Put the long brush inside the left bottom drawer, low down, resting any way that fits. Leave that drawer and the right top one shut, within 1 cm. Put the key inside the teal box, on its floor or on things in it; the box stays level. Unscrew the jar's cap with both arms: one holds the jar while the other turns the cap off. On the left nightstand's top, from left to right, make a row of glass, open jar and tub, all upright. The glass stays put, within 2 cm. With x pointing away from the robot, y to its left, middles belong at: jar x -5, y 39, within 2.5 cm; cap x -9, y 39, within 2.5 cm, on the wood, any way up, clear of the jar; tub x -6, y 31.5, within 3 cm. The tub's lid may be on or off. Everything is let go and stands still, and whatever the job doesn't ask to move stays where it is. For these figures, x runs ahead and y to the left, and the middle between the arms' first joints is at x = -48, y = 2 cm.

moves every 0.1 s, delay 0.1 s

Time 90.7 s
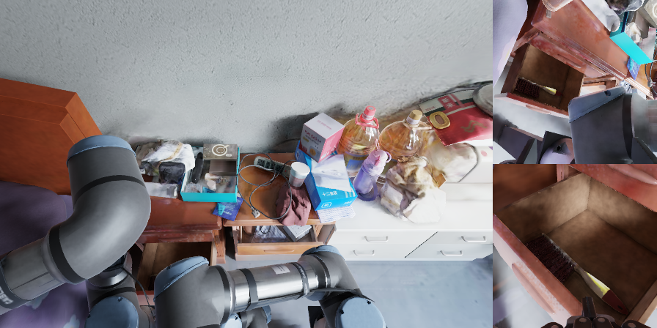C550 R444772318450570551569496572000 L364667299550576542575438524087

R516499481504521509500
R515500481504521509500
R514500480504520509500
R514501480504520509500
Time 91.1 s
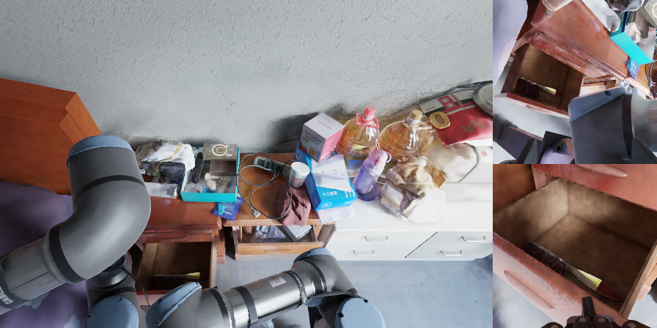C550 R448772313456565562581500558000 L364667299550576542575438524087

R511506482504517507500
R508511484504515506500
R504515486503512505500
R502518487502511505500
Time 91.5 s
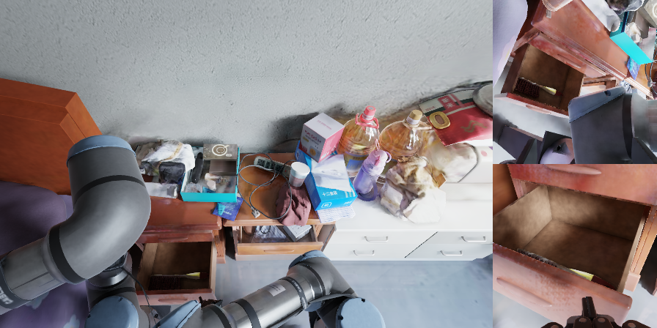C550 R451773309462560570589504546000 L364667299550576542575438524087

R501520488502510504500
R501519491502508503500
R500519497501506502500
R498518504501503501500
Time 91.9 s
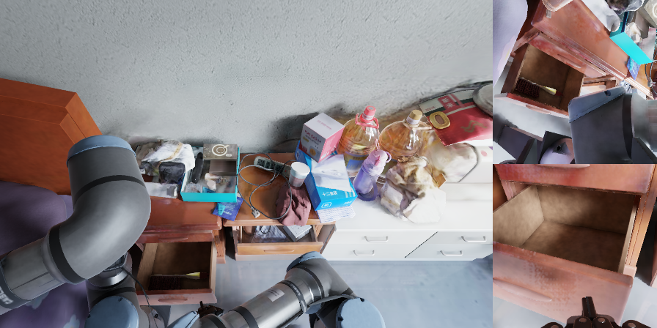C550 R451777306465558574592506538000 L364667299550576542575438524087

R497519509
R497519513
R496519515
R496519516
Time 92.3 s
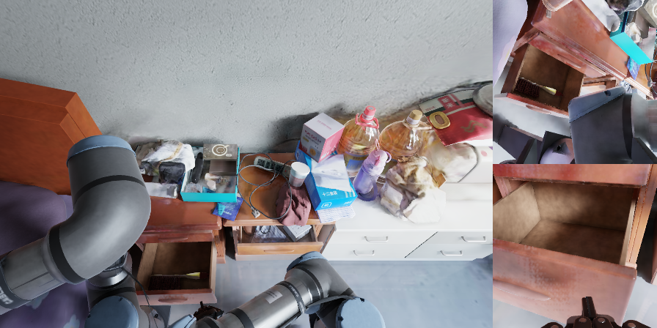C550 R451782308466557575593507536000 L364667299550576542575438524087

R497515513
R498511515
R500507517
R500504521
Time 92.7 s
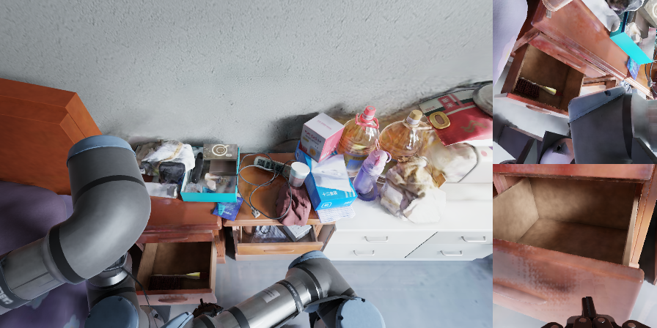C550 R450785311466557575593507537000 L364667299550576542575438524087

R501503523
R501502525
R501501525
R501501523
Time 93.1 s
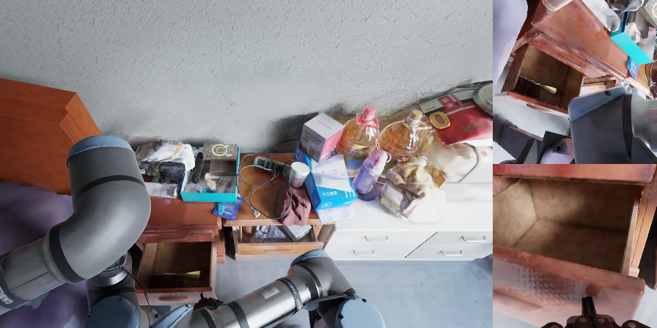C550 R449786316466557575593507537000 L364667299550576542575438524087

R501501523
R501501524
R501501525
R501501525
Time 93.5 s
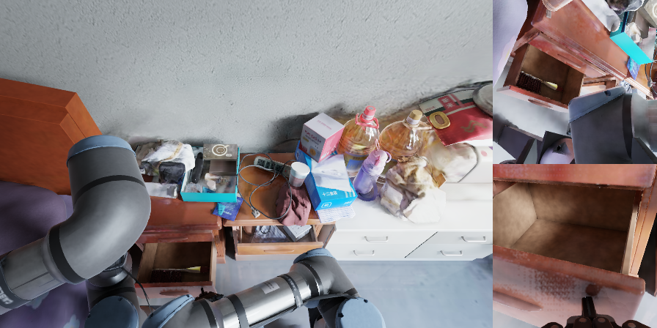C550 R449786321466557575593507537000 L364667299550576542575438524087

R502501526
R502501526
R502501523
R502501523
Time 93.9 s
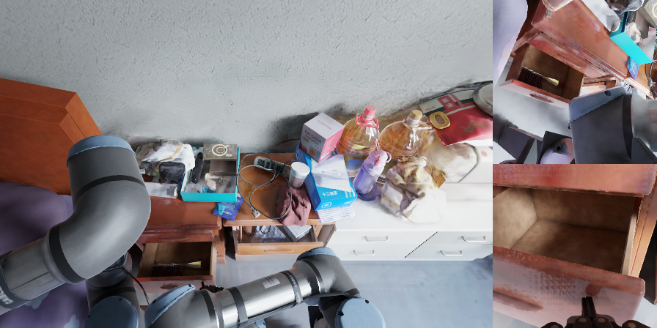C550 R449786327466557575593507537000 L364667299550576542575438524087

R501501523
R501502524
R501502525
R501502525
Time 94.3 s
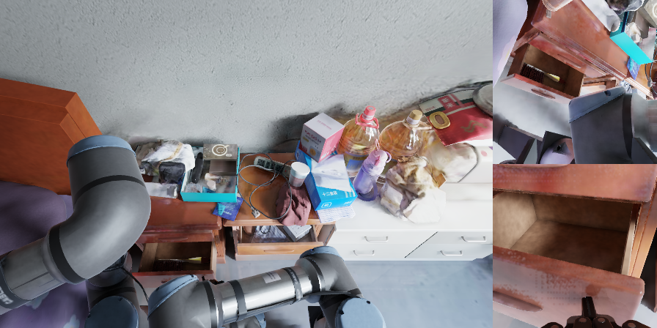C550 R449786333466557575593507537000 L364667299550576542575438524087

R501502525
R501501523
R502501523
R502501523
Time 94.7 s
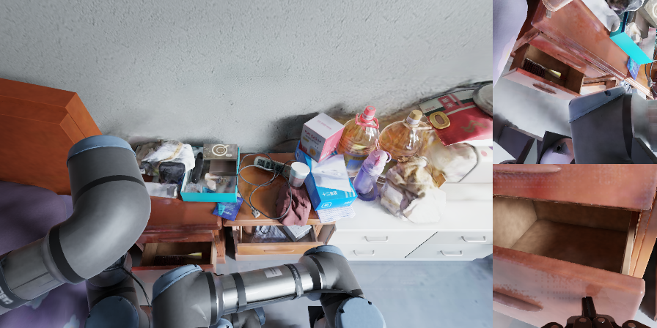C550 R449786339466557575593507536000 L364667299550576542575438524087

R502501524
R502501525
R501502525
R501502525
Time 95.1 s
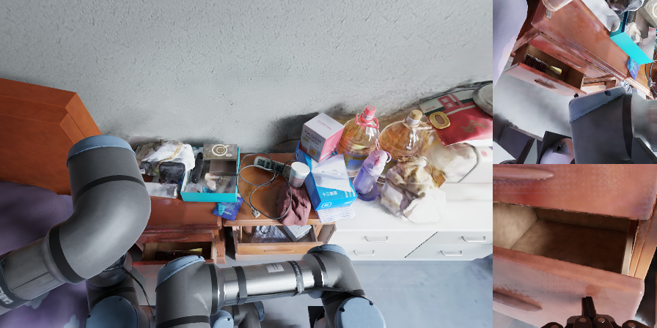C550 R449786344466557575593507536000 L364667299550576542575438524087

R501502523
R501502523
R501501523
R501501524
